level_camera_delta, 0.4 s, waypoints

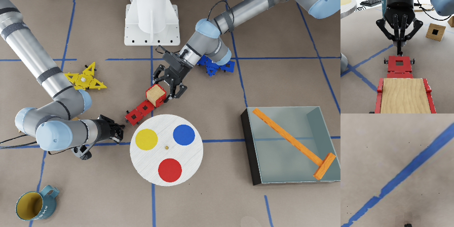R -150 797 298, 41 82 39, -69 0 72, 0. L -10 770 428, -58 62 -54, -68 0 73, 75. Camera 819, 4 91 41, 100 -5 0

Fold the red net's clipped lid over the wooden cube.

R517497516500500500499 L500501500500499500459
